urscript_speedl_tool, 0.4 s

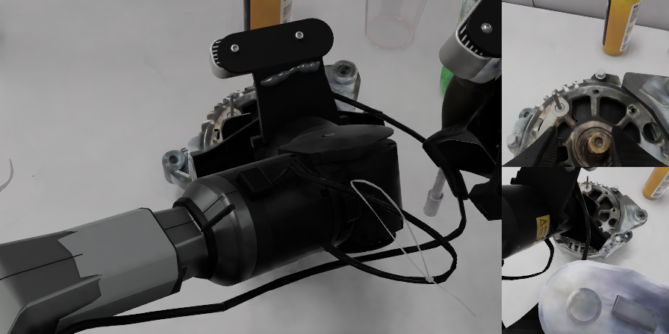R 130 430 300, -49 79 36, 57 -1 82, 25. L 10 551 385, -18 72 67, 96 -1 27, 38. Camera 703, -1 84 54, 100 1 0

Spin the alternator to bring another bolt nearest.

speedl(in_tool([0.000, 0.000, 0.000, 0.00, 0.00, 0.00]), a=5) # right
rq_move(255) # right
speedl(in_tool([0.007, 0.015, 0.001, -0.68, -0.26, 0.85]), a=5) # left
rq_move(151) # left
